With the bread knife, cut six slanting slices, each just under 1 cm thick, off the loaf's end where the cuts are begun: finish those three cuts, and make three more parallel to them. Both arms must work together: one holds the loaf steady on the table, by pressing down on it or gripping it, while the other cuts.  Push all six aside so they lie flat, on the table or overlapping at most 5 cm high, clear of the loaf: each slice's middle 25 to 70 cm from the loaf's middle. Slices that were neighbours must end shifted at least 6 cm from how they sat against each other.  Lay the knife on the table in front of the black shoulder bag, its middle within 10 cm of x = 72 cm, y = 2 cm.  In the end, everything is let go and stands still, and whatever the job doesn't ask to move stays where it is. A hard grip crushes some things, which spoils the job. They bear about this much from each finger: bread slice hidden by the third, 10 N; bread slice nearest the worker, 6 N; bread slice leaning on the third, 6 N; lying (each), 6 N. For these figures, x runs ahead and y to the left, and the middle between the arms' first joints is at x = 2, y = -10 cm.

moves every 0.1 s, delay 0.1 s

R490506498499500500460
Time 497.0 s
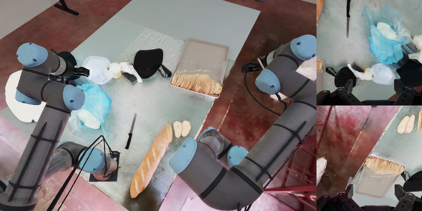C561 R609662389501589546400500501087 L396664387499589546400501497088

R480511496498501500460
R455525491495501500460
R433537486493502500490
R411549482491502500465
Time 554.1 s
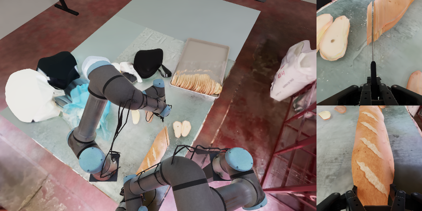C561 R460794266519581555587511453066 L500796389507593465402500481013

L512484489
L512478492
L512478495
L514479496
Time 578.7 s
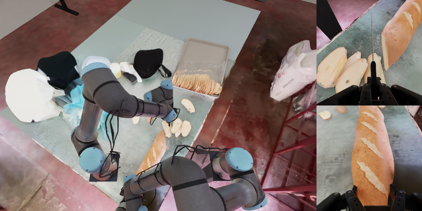C561 R460794266519581555587511453066 L511779375506593463401500485013

L496500511
L498501505
L499501502
hold
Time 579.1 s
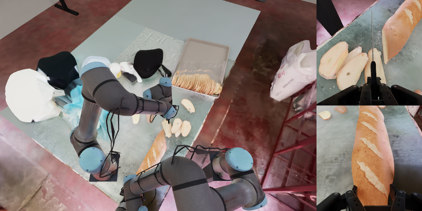C561 R460794266519581555587511453066 L510779379507593463401500483013

hold
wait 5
L499503507
L499505515
L498512533500502500490
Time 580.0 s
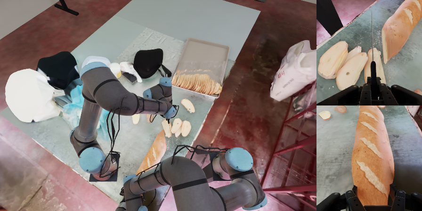C561 R460794266519581555587511453066 L510779379506593463402500483013

L497518549500503500490
L496523561500505500490
L495526568500505500490
L495528562500505499490
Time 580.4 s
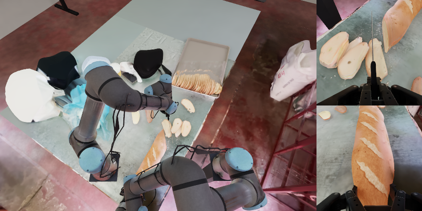C561 R460794266519581555587511453066 L510783389505593463401500485013

L496529553500504499490
L497526536
L498522523
L502516511
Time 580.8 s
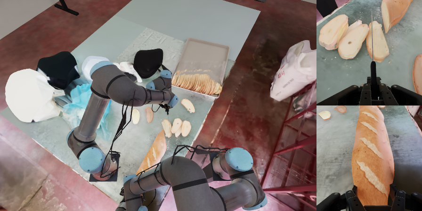C561 R460794266519581555587511453066 L510790402505593462401500488013

L506510503
L511505497
L514503492500499500490
L516501487
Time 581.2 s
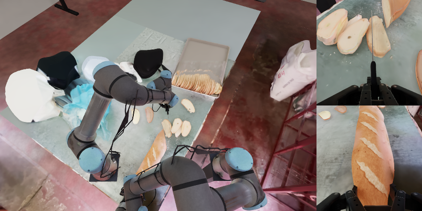C561 R460794266519581555587511453066 L510793404504592462401500489013

L517500484500498500490
L516500482
L515500482500498500490
L514499484
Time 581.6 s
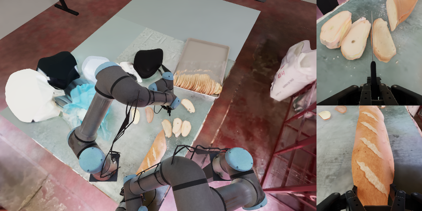C561 R460794266519581555587511453066 L514793400505592462401500488013

L512498486500498500490
L508498490
L504497493
L499497495
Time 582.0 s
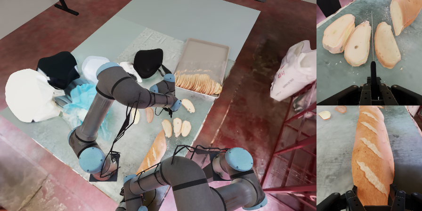C561 R460794266519581555587511453066 L516793397505592462401499486013

L497496496
L497496498
L498497499
L499497499
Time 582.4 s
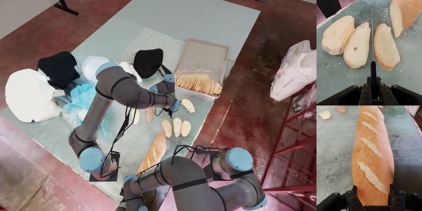C561 R460794266519581555587511453066 L516793396505592462401499486013

L500498500
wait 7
L497497504500499500490
L495493509500498500490
L490489527500495500490
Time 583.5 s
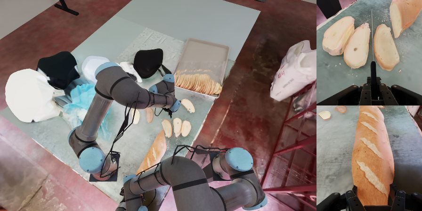C561 R460794266519581555587511453066 L515792396505592462401500485013

L487486545500492500490
L485488568500490500490
L484492585500489500490
L483497596500489500490
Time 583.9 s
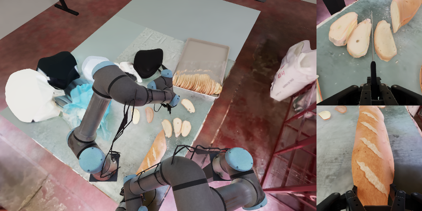C561 R460794266519581555587511453066 L513789406508593463402500480013

L483499602500488500490
L487505595500489500490
L491509585500490500490
L495514562499493501490
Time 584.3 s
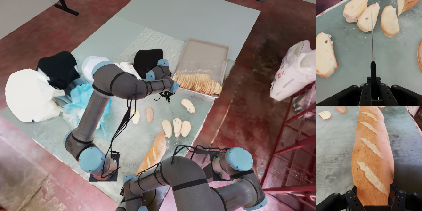C561 R460794266519581555587511453066 L511788429512593464404501471013

L498518541499495501490
L499516521499497501490
L500513506
L499509495
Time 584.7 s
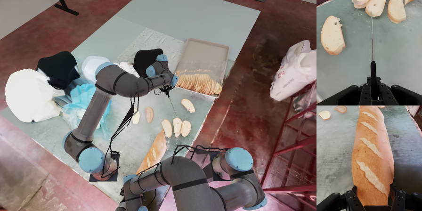C561 R460794266519581555587511453066 L511791441513592464406500466013

L499506488500501500490
L499504484
L500501481
L500500480
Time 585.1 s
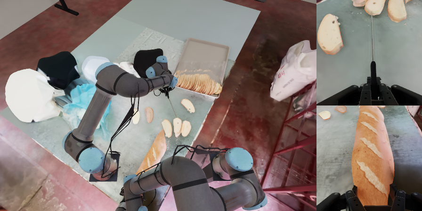C561 R460794266519581555587511453066 L510793439513592464406500466013

L500500480500502500490
L500500481
L500500481
L500499486
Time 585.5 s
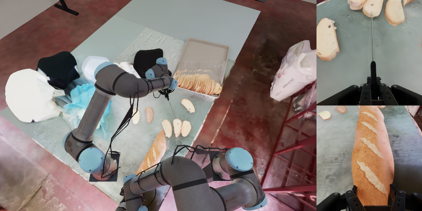C561 R460794266519581555587511453066 L510793435513592464406500467013

L501499489500502500490
L501493494
L502488497
L504483485500504500490
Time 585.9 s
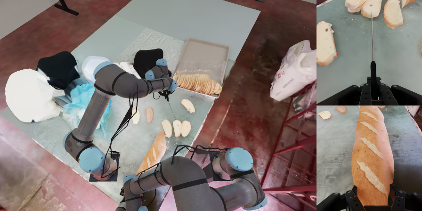C561 R460794266519581555587511453066 L510793432512592464405500468013

L506480471500505500490
L510482446500508500490
L513486425500509500490
L515489410500510500490
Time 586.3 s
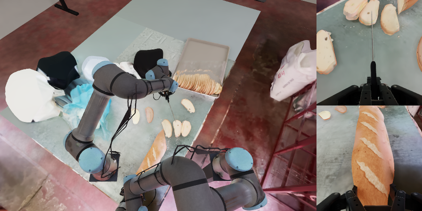C561 R460794266519581555587511453066 L511788426511592463404500472013

L516492402500511500490
L514494412500510500490
L512495425500508501490
L508497448500506501490
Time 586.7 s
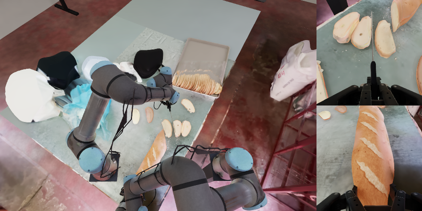C561 R460794266519581555587511453066 L514786404508592463402500480013

L505498468500503500490
L503499482
L501500491
L501500495
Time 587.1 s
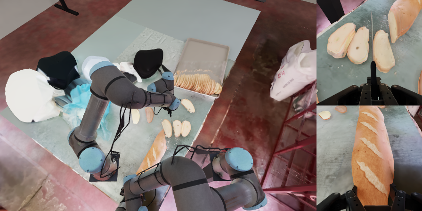C561 R460794266519581555587511453066 L515786395506592463401500483013

L501500498
hold
hold
hold
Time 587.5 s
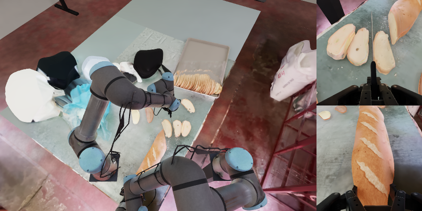C561 R460794266519581555587511453066 L515786394507592463401500484013

hold
L500501489499502501490
L500501477499504501490
L501502450498507502490
L501502427498511503490
L502503409498512503490
L503504398497513503490
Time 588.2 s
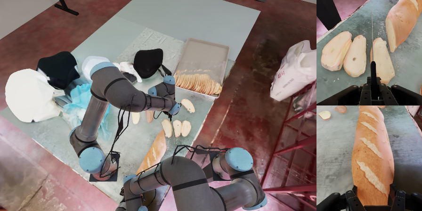C561 R460794266519581555587511453066 L515786384503592461401499489013

L504508397498510502490
L505511399498507501490
L503517415499504501490
L502522430
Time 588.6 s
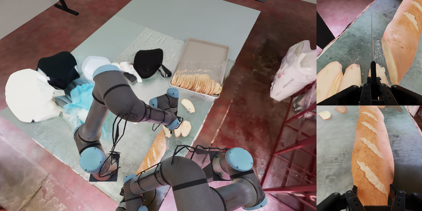C561 R460794266519581555587511453066 L515788359498591459400497498013

L500524453
L499524470
L498520484
L498515492
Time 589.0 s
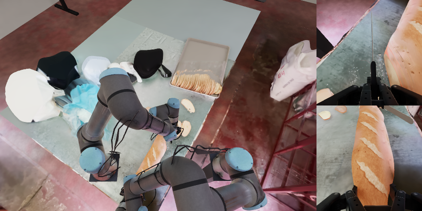C561 R460794266519581555587511453066 L515793346497591459400496499013

L497509505
L495506515
L494504531
L492502544
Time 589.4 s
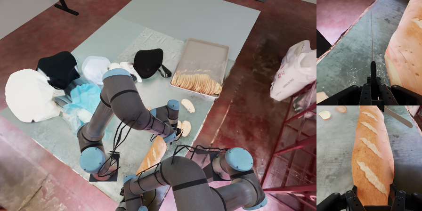C561 R460794266519581555587511453066 L515795346497591459400496499013

L491502553
L490501559
L490501562
L490501563
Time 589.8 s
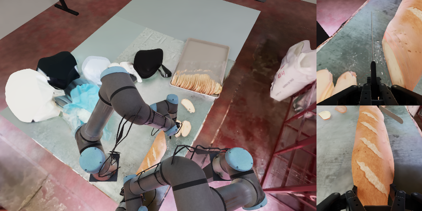C561 R460794266519581555587511453066 L514795358497591459400497499013

L491502564
L492502565
L493502563
L493502562
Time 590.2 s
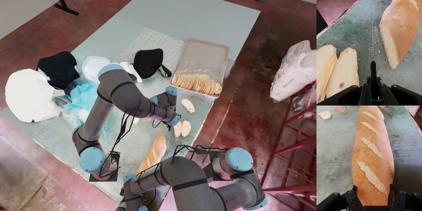C561 R460794266519581555587511453066 L513795373497591459400497499013

L494499550
L494497540
L491489536
L488482537501498500490
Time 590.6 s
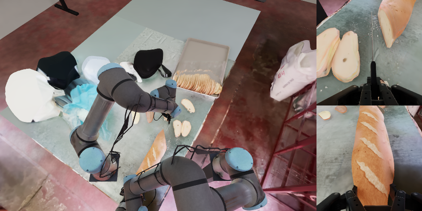C561 R460794266519581555587511453066 L513795386497591459400497499013

L478482560502495499490
L468484584503491499490
L460487607503488498490
L452492623504486498490
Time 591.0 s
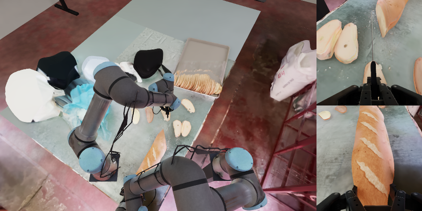C561 R460794266519581555587511453066 L509790399499592461400497495013

L449496623503488498490
L447499619503489498490
L453501596502493499490
L460502575501496500490
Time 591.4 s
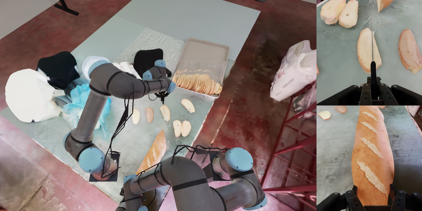C561 R460794266519581555587511453066 L500789428505593463401500485013

L472502548
L482502529
L489502515
L494502507
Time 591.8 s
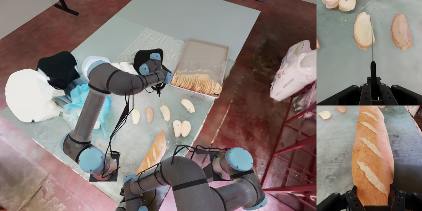C561 R460794266519581555587511453066 L493789442506593464402500483013

L496502503
L497502501
L498502501
L498501500
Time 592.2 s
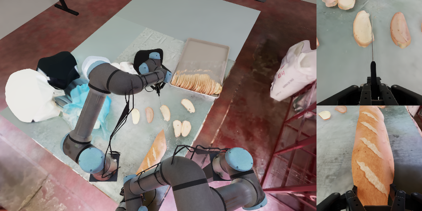C561 R460794266519581555587511453066 L492789444506593464402500483013

hold
hold
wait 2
L492501494500495500490
L484503489500491500490
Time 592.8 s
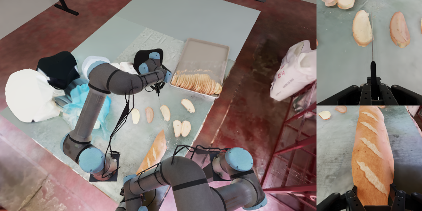C561 R460794266519581555587511453066 L491789444506593464402499483013

L472507483500485499490
L463510478501480499490
L468514481501483499490
L476516485501487500490
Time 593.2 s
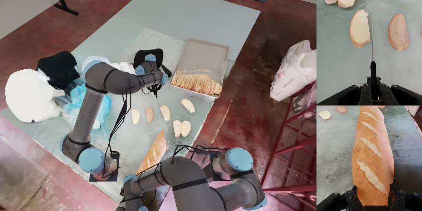C561 R460794266519581555587511453066 L486791440510593465404499472013

L483512489500488500490
L488508491500487500490
L490504490500480500490
L490501488500473499490
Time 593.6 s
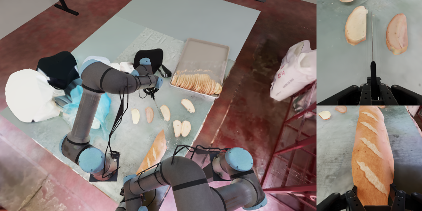C561 R460794266519581555587511453066 L480795437513593466408499461013

L503499495501472499490
L515498503501473499490
L533498517501484500490
L546498530500493500490
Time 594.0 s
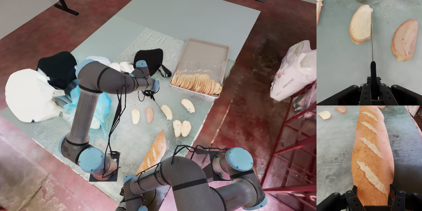C561 R460794266519581555587511453066 L480795435521593470418500442013

L558499538500504500490
L563500542500512500490
L557500538500514500490
L549500532500514500490
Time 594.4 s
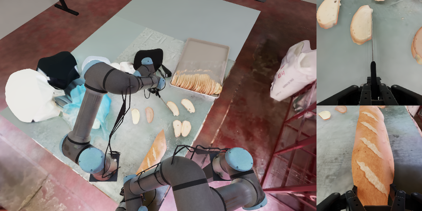C561 R460794266519581555587511453066 L492795443521593470419500442013

L534492521500510500490
L522485512500507500490
L512475489499507499490
L506468469498507499490
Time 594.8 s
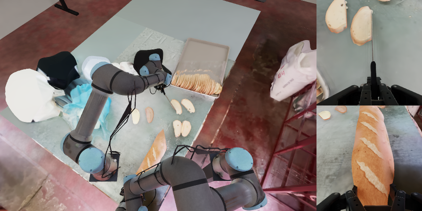C561 R460794266519581555587511453066 L501794449518593468413500450013

L502466439497510498490
L500467414496513498490
L499471396496516498490
L498473385496517497490
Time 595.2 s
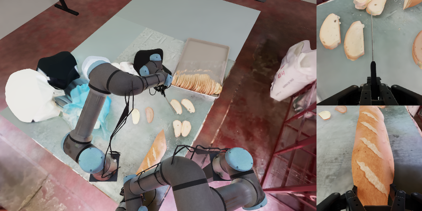C561 R460794266519581555587511453066 L502787437516592465410499457013

L497479382496517497490
L496483382496516497490
L495490386496515498490
L494496390497514498490
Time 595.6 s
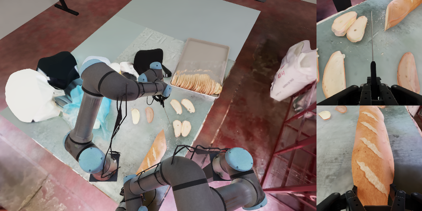C561 R460794266519581555587511453066 L500782409512590459405499470013

L494499408498512499490
L494501424499510499490
L496501449499506499490
L498500469500504499490
